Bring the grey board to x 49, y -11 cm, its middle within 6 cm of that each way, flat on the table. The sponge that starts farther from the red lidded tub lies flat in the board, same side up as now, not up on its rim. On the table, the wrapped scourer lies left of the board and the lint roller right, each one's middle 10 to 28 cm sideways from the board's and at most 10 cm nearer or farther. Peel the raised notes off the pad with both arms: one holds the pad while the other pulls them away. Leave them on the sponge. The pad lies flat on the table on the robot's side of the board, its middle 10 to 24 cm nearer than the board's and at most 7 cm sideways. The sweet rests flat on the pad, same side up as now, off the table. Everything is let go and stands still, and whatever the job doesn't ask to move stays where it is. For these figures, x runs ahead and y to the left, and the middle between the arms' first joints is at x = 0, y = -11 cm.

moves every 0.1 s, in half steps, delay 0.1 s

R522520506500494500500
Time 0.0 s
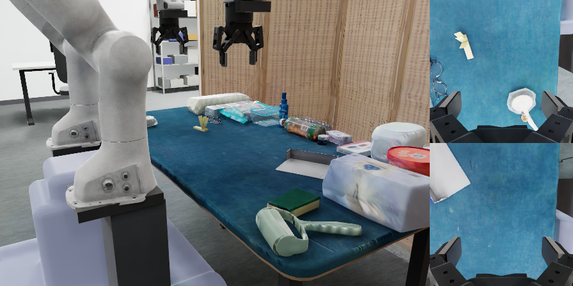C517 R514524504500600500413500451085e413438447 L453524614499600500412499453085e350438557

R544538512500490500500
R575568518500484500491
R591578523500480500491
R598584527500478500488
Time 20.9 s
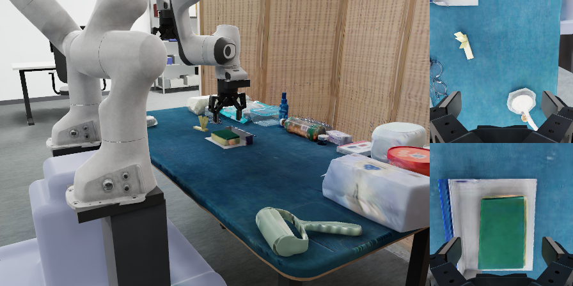C517 R508581573500600500413500451084e463441498 L453524614499600500412499453085e350438557

R529492392500478500495
R532498382502476501495
R533500376502478501494
R530500378502478501500
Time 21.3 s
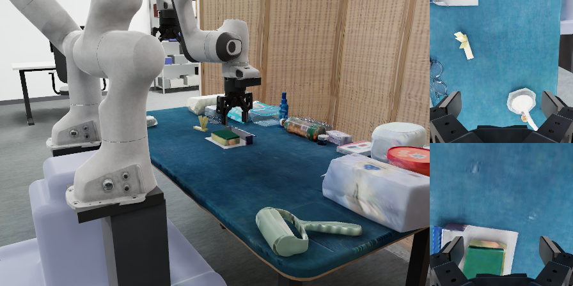C517 R515578550500600499422500437079e460436486 L453524614499600500412499453085e350438557

R530500381500476500500
R531500379500476500500
R534500379501478498495
R532498378503478499495
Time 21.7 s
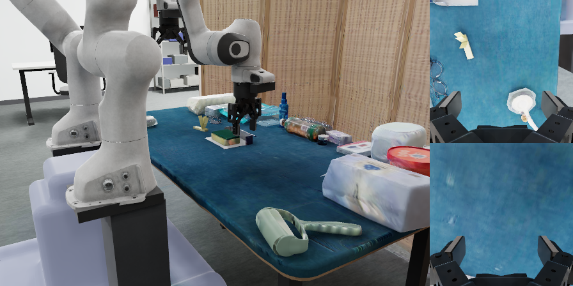C517 R522579524500600499434499425076e458433476 L453524614499600500412499453085e350438557

R532500378503476499494
R531498379500476500500
R533500380500478500500
R531500379500478500500
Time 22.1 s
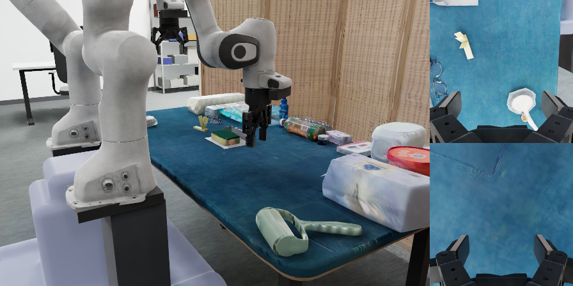C517 R529579498500600500448500414069e456432468 L453524614499600500412499453085e350438557

R532500378500476500495
R532500378500476500495
R535500381500476500494
R536500380502478501500
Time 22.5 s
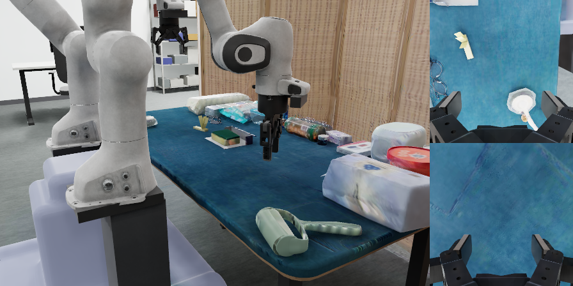C517 R535579472500600499464499407063e457432462 L453524614499600500412499453085e350438557

R536502380502478501489
R536502380502476501491
R536502380500476500494
R535502381500478500500
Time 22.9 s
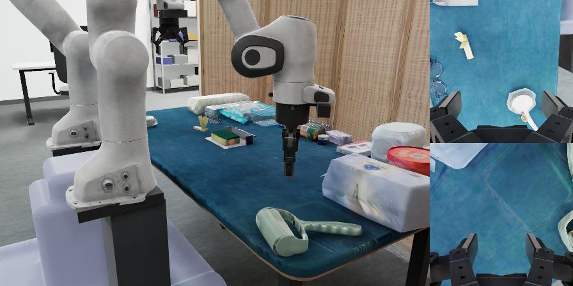C517 R542579446500600500481500402052e463434461 L453524614499600500412499453085e350438557

R532504389500478500500
R529506399502478501500
R525514426502484501500
R519518448502488501500
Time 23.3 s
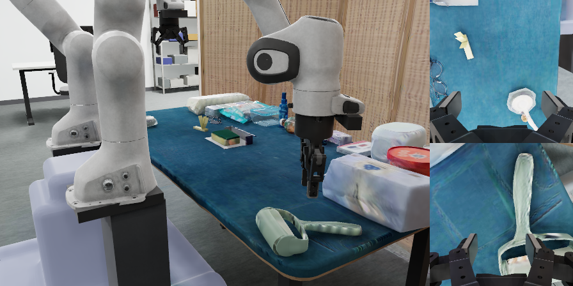C517 R548580423500600499496499400052e474437461 L453524614499600500412499453085e350438557

R513532473500494500500
R510540483
R506526490
R504508498
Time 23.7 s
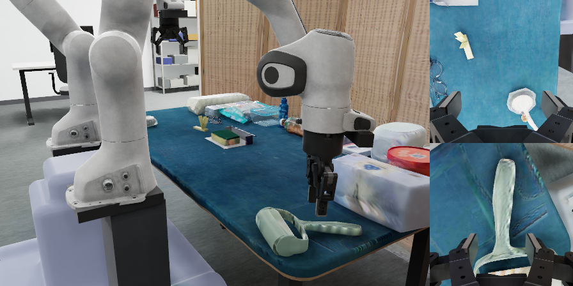C517 R550587416499600499500499400052e482441461 L453524614499600500412499453085e350438557

R503492502
R502496501
hold
hold
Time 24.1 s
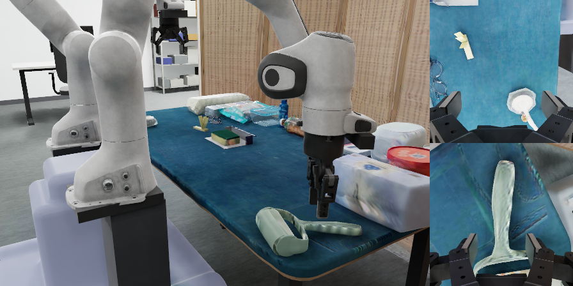C517 R551586416500600499500499400052e484442461 L453524614499600500412499453085e350438557

hold
R500520500503498499500
R500542500503496499500
R499550497
R503540499
R505522503
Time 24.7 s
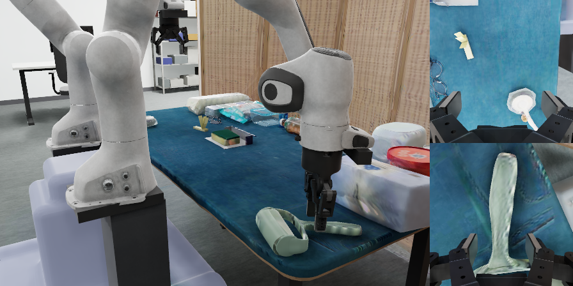C517 R550594416499600500502500400052e489445460 L453524614499600500412499453085e350438557

R503518499
R502512497500498500460
R503504499500498500460
R504498500500500500460
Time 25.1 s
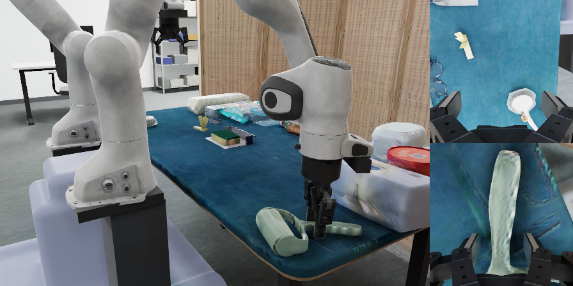C517 R550598416500600501503501400043e491447459 L453524614499600500412499453085e350438557

R501498503500500500461
R499498502500500500471
R500500500500500500479
R500500500500500500479
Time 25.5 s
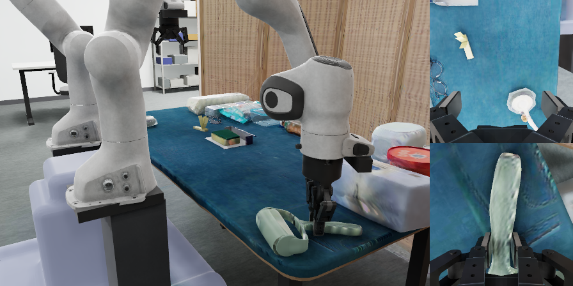C517 R551597416500600501503501400021e490447459 L453524614499600500412499453085e350438557

R500500500500500500479
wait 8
R499470502
R499440502
R492426518500506500490
R484438535500510500490
R472472567499520502490
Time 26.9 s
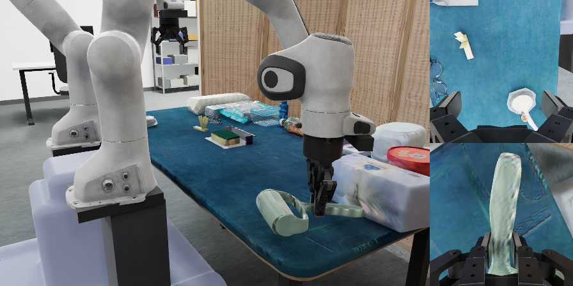C517 R550586418500600501500501400021e482441460 L453524614499600500412499453085e350438557

R467490592499532502490
R459498610497536501490
R457500616497538498490
R460498620498540499490
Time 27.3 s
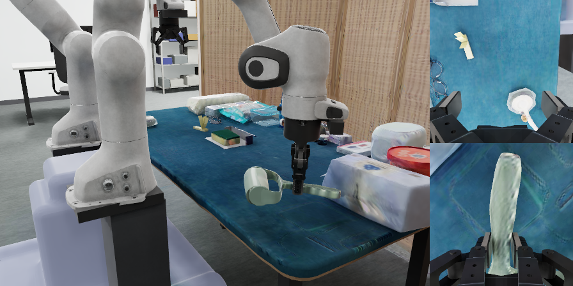C517 R543584438500600500476500403021e471436463 L453524614499600500412499453085e350438557

R464498620500540500490
R473498621500538500490
R478500624498538499490
R483502624498542499490
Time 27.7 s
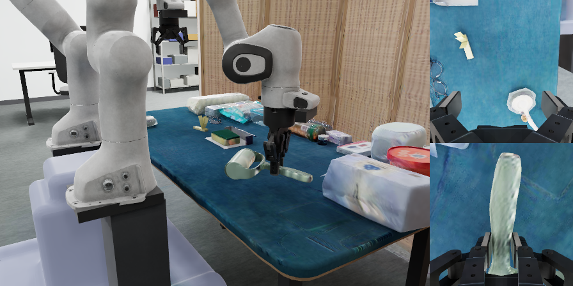C517 R535583464500600500448500414021e462433464 L453524614499600500412499453085e350438557

R488500627498542499490
R493500626500542500490
R498500626500542500490
R500502627499540502490
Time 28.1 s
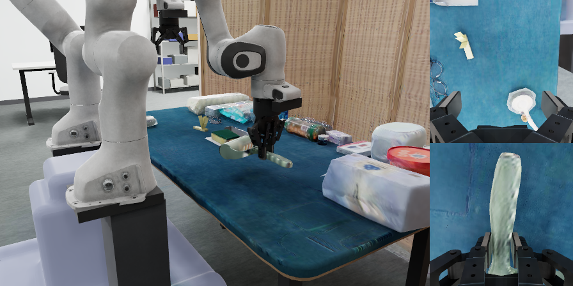C517 R533583491501600500424500435021e462433470 L453524614499600500412499453085e350438557

R499502629499540502490
R498504617499536502490
R502506603500534500490
R502516571500526500490
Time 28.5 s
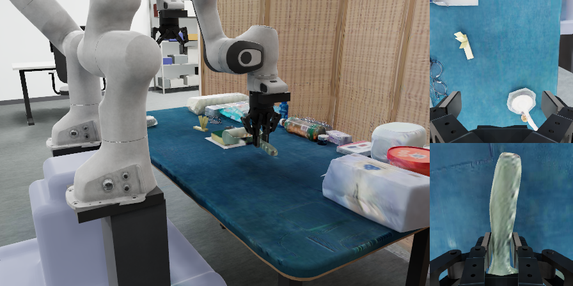C517 R532583517500600500409500460021e465436480 L453524614499600500412499453085e350438557

R501526549500516500490
R500546523499508502490
R504558514
R503550506
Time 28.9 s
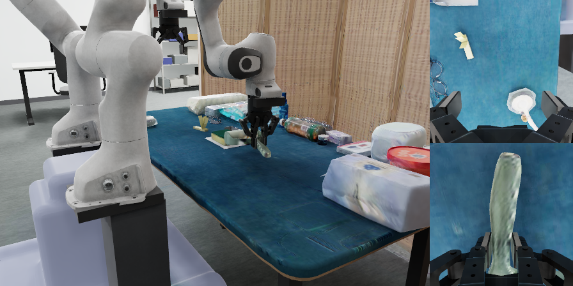C517 R532590526500600499405499469021e469439488 L453524614499600500412499453085e350438557

R505534503
R503514502
R501510503
R501508503
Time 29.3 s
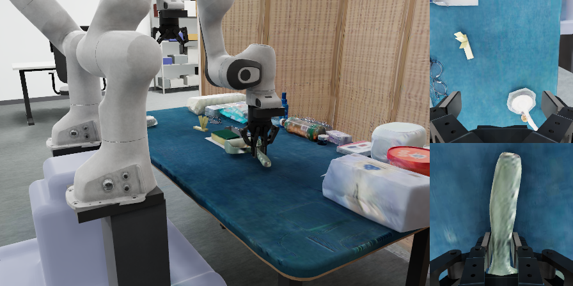C517 R532596526500600499405499469021e474443493 L453524614499600500412499453085e350438557

R502504501
hold
hold
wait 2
R502502501500500500531 L508524507493496496495
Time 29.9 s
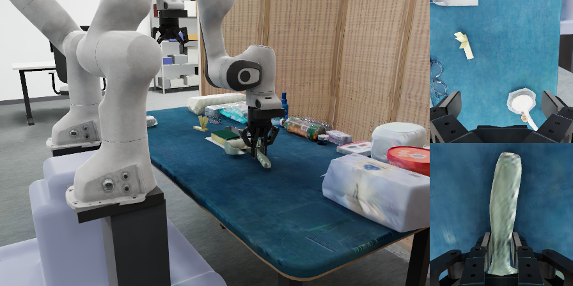C517 R532597526500600499405499469021e474443493 L453524614499600500412499453085e351438557

R502502501500500500531 L516548512487494490495
R502500501500500500531 L531584523478490482487
R500500500500500500522 L536598526473488479490
R498474499500500500513 L541608529469486477483
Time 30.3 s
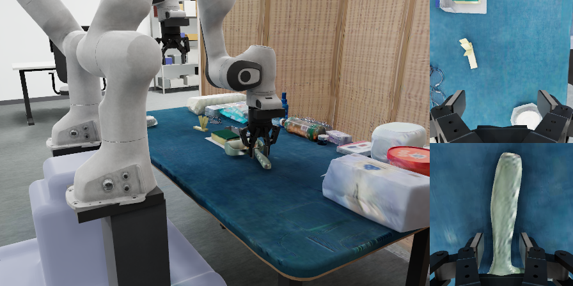C517 R532597527500600499405499469043e474443493 L457536617508599488415500447073e357435563

R498446499 L543608530470486476489
R487414502 L546608529470486476482
R478408501 L546608529469486475490
R471438502506476501500 L547608527469486475478
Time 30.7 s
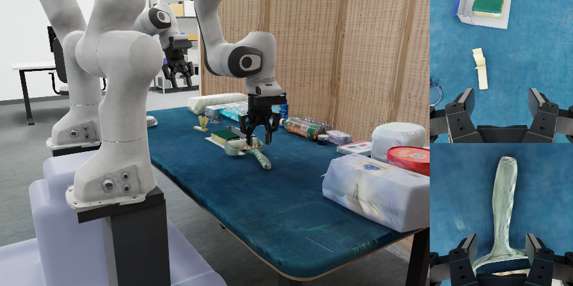C517 R531585527500600500405500469052e467438486 L464558622526591468422501438053e377432579

R473468503512454500500 L546610525469486475487
R470490503518444501510 L540604512480492483487
R465488508519438499510 L535596507492496490500
R459484511521436503507 L525566496
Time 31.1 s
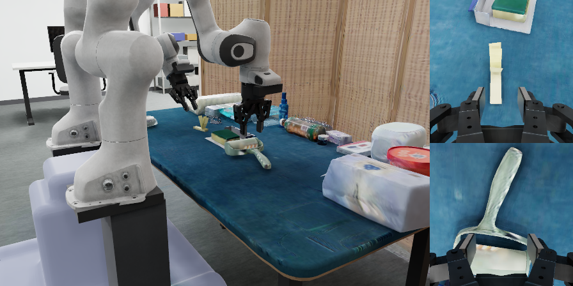C517 R525578529498600508422503438058e460434478 L472581626541579455427499432036e408438591

R458488508520438502500 L516548496
R455492509520438502500 L506520501
R453492512520436502500 L503506502
R451490513520436502500
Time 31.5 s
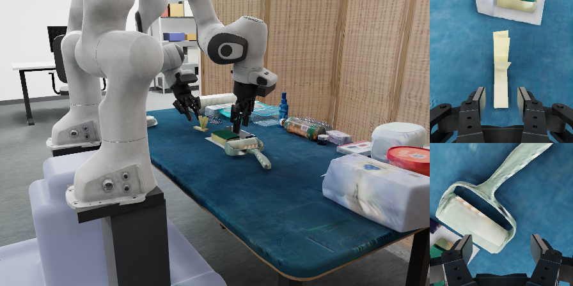C517 R516576531490598519460514409062e456432474 L475590625542579455427499431036e418443594

R456490511520438502500
R455492509520438502500
R455492509520438502500
R461490507518444501500
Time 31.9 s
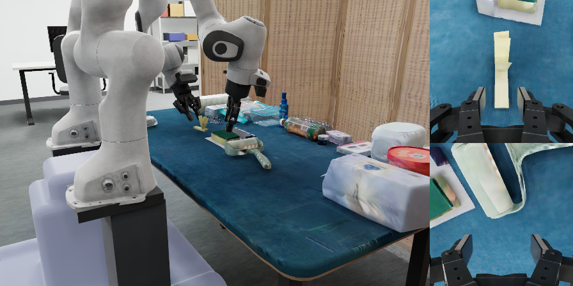C517 R506574534477594525507527404062e453432472 L475590625542579455427500431036e418443594

R465490508515450502500
R474494505511464502500
R482496503506474501500
R493498500503488499500
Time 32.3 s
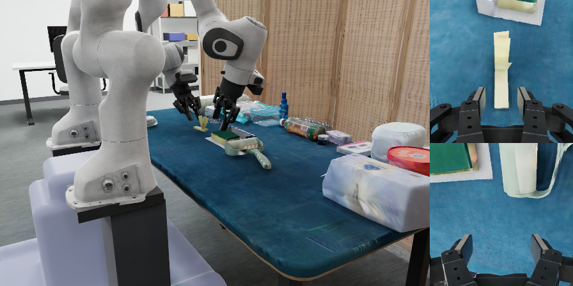C517 R499572535468591525537536415062e453432471 L475590625542579455427500431036e418443594

hold
hold
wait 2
L506516494
L511530490
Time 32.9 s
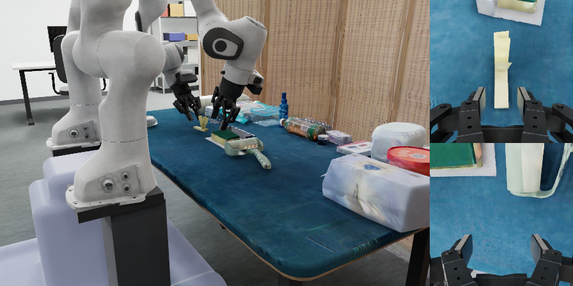C517 R499572536467591525540537416062e453432471 L475590625542579455427500431036e419443594

L512536488
L514526492
L512516495
L509516493
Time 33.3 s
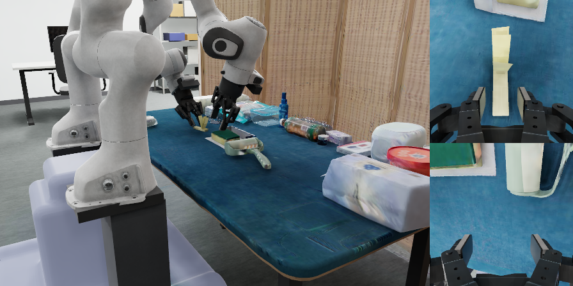C517 R499572535467591525540537416062e453432470 L477595622542579455427500431036e423446595

L505512496502500501464
L504504500502500501464
L503500502502500501468
L500500500500500500477
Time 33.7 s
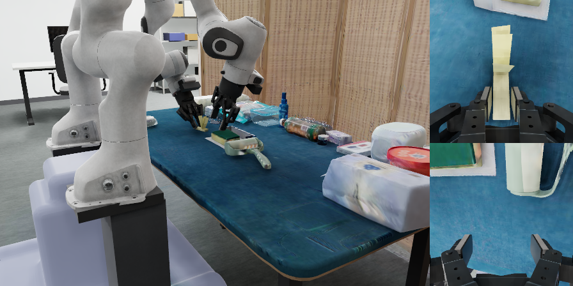C517 R499572535467591524540537416062e453432470 L478597622542579455427500431019e424447595

L500502500500500500484
L500502500500500500484
L500502500500500500484
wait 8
L500470500
L500440500
L501418482
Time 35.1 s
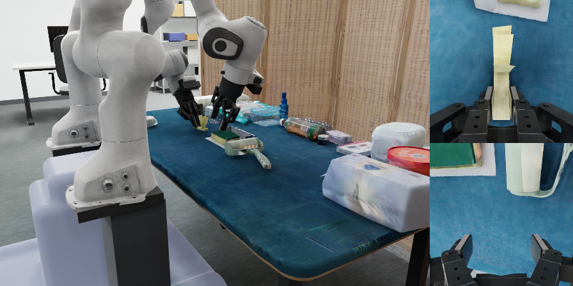C517 R499572535467591524540537416062e453432470 L478594622542579455427500431016e422446594

L498426464499502502490
L501462424501508503490
L509484401501512503490
L512498377500514500490
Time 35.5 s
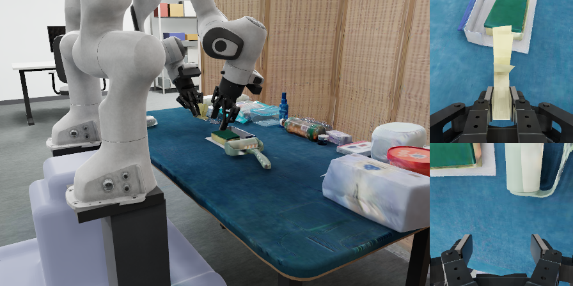C517 R499572535467591524540537416062e453432470 L479582611540579453424500435016e410438587

L512498373500512500490
L511494374501512498490
L511494374503512499490
L513496383502512501490
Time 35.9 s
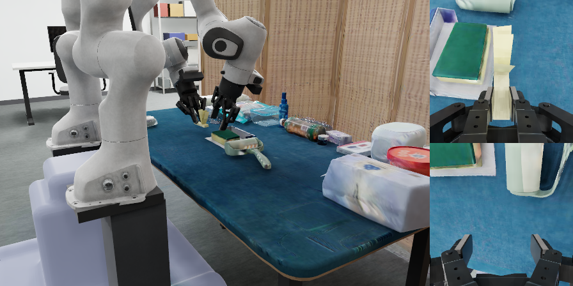C517 R499572535467591524540537416062e453432470 L481582583535579449418499443016e408436580

L513500391500512500490
L511512423500508500490
L508526451501504498490
L505546480
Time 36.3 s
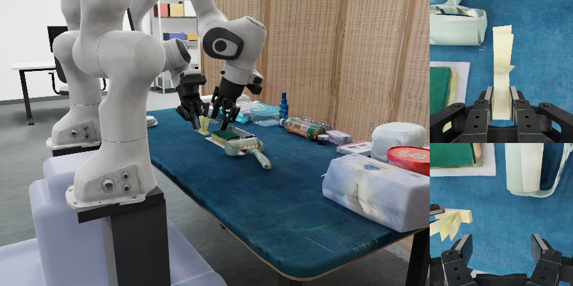C517 R499572535467591524540537416062e453432470 L483584563530579446413499450016e410436575

L507556488
L506548497
L505534499
L506512501
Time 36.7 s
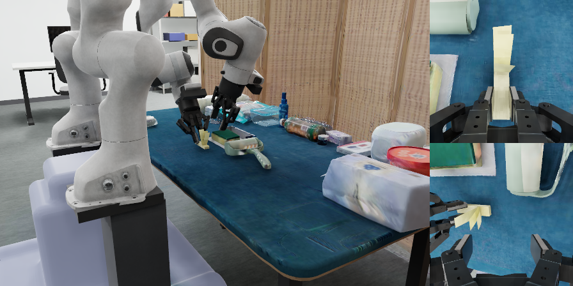C517 R499572535467591524540537416062e453432470 L483595560530579447413499451016e421441573

L502508501
hold
L503498502
L503498502
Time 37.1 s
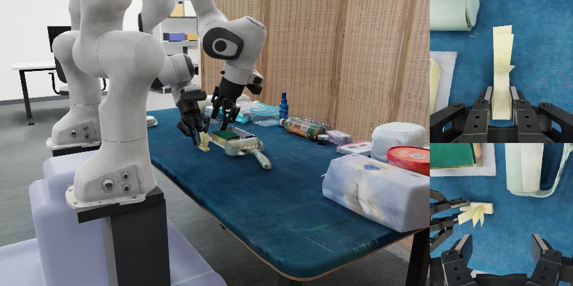C517 R499572535467591524540537416062e453432470 L483597560530579447413499450016e423443573

L503498502
hold
hold
hold
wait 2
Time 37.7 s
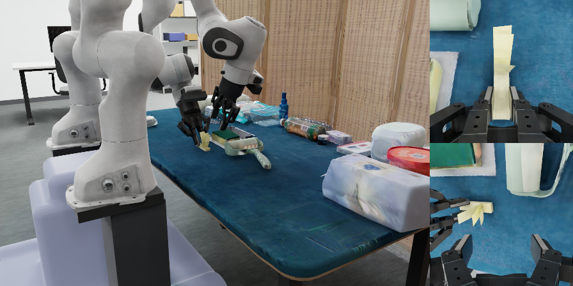C517 R499572535467591524540537416062e453432471 L484597560530579447413500450016e423443574

R487510522
R475518543
R461532567
R460536576
R470542559
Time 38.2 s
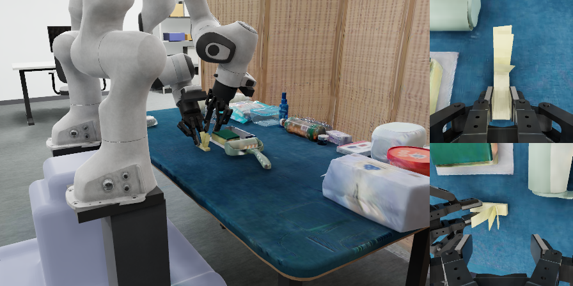C517 R493576545467591524540536416062e454433477 L484597560530579446413500450016e423443574

R482546538
R497546512
R502542508
R501532505
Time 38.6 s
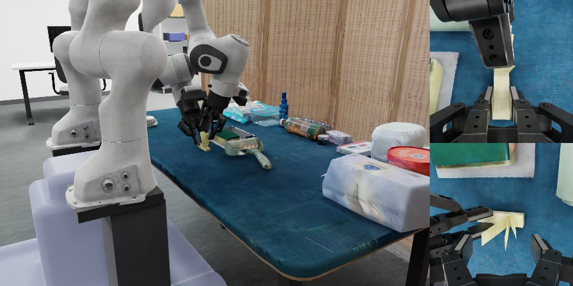C517 R489585551467591524540536416062e458436488 L484596560530579446413500450016e423443574

R500526504
R501514503502498501460
R502504504502498501460
R502500504502500501460
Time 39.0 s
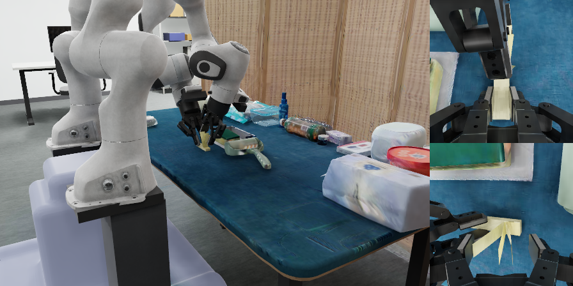C517 R489590551467591524540537416053e460438492 L484596560530579446413500450016e423443574

R499500502502500501460
R499500502502500501461
R500500500500500500470
R500500500500500500480
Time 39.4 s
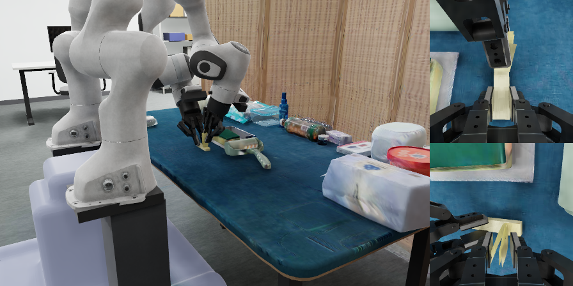C517 R489590552467591525540537416015e460438492 L484596560530579446413500450016e423443574

R499500502500500500490
hold
hold
hold
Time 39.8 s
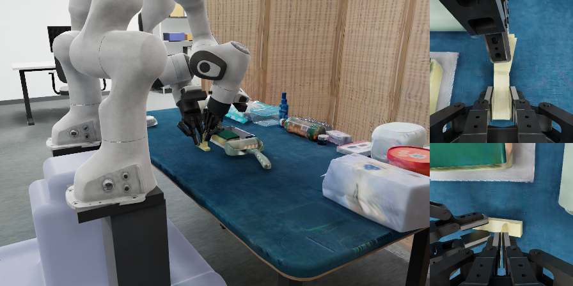C517 R489590552467591525540537416003e460438492 L484596560530579446413500450016e423443574

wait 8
R504494498
R506486494
R509472493
R506464490
R506458490
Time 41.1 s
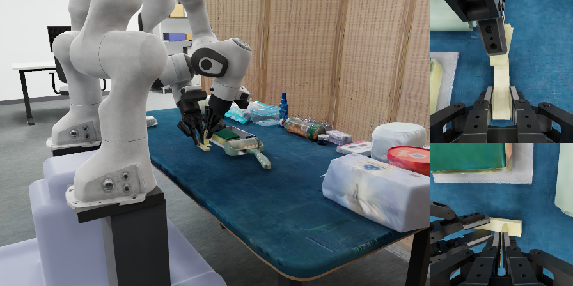C517 R491586551468591525540537416003e459437489 L484596560530579446413500450016e423443574

R506454490
R502470492
R499490495
R496506495
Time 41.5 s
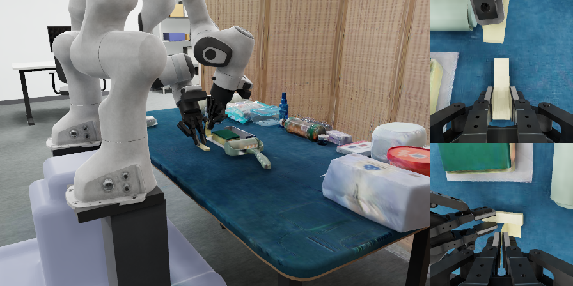C517 R492579550467591525540537416003e456434482 L484596560530579446413500450016e423443574

hold
hold
hold
hold
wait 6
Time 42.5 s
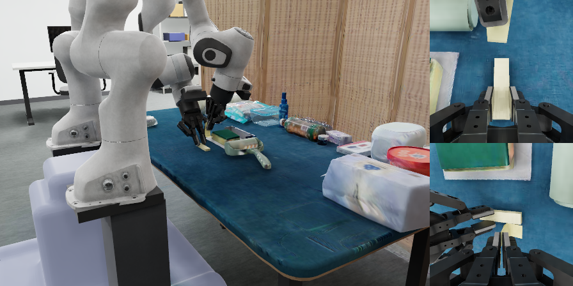C517 R491579550467591525540537416003e456434483 L484596560530579446413500450016e423443574

hold
hold
hold
hold
hold
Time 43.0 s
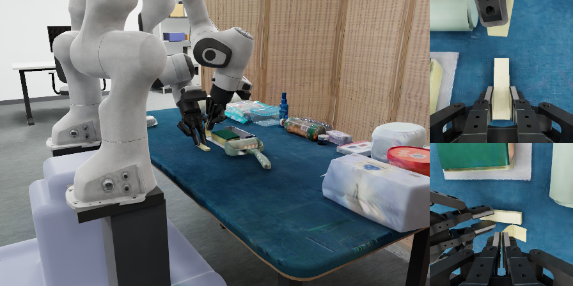C517 R491579550467591525540537416002e456434482 L484596560530579446413500450016e423443574

hold
hold
hold
hold
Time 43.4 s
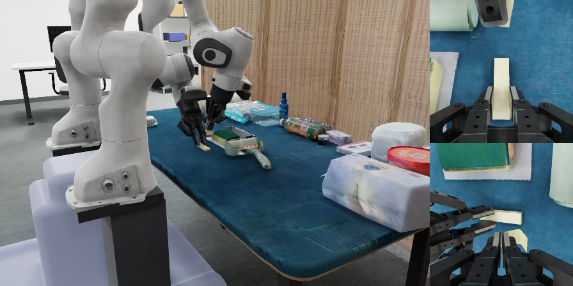C517 R491579550467591525540537416002e456434483 L484596560530579446413500450016e423443574

R513496521 L500500500500500500520
R525490545 L500500500500500500520
R541490577 L500500500500500500520
R546498592 L500500500500500500511
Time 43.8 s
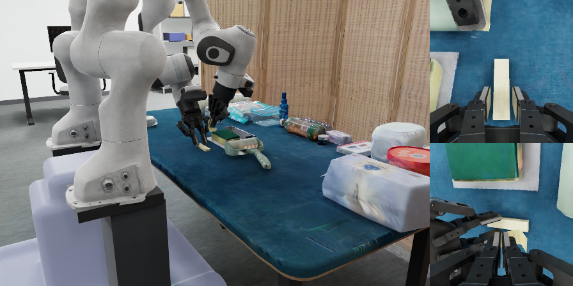C517 R495577556467591525540537417002e458435485 L484596560530579446413500450029e422442574

R547504595 L494474510
R544506586 L488448521
R533510563 L476418537
R525516545 L465412544
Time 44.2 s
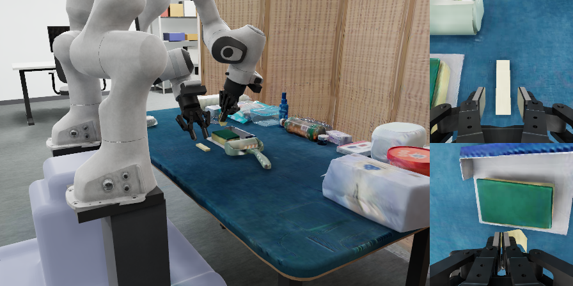C517 R504578574467591525540537416002e464441497 L483590563531579447413500450036e416439575

R512528523 L446438561505496507509
R508534514 L433464570509490512509
R503532506 L419490582514488515506
R502526504 L416496588514486515500
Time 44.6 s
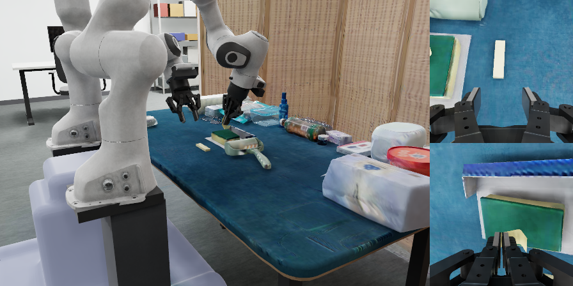C517 R506583578467591524541537416002e467445502 L472579577529583453416498446045e395432577

R501512503 L413498593516486516500
R502504504 L412498590515486514500
L413498588515486514500
L412500590514486515500
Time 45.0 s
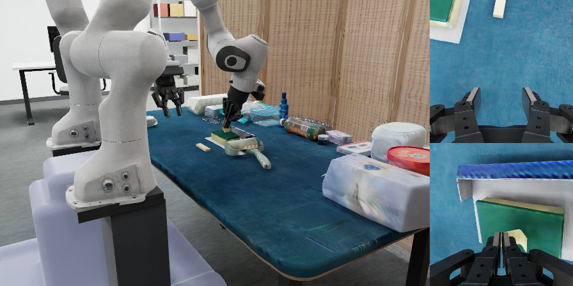C517 R506585579467591524541537416002e468446504 L454579597524591466423496436045e382431578

L414500591516486516500
L414498591516486516500
L413500588516486516500
L412500590516486516500
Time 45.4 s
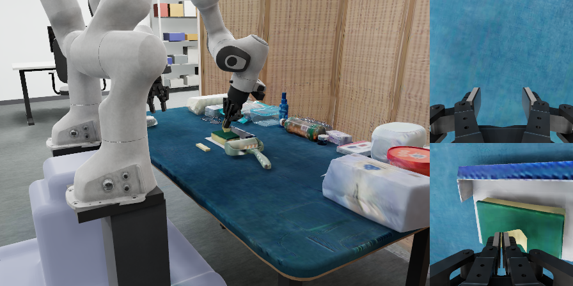C517 R506585579467591524540537416002e468446504 L436579617516596479431496427045e375431575

L414500591516486516500
L414502591516486516500
L420506585514488515500
L427508578514488515500
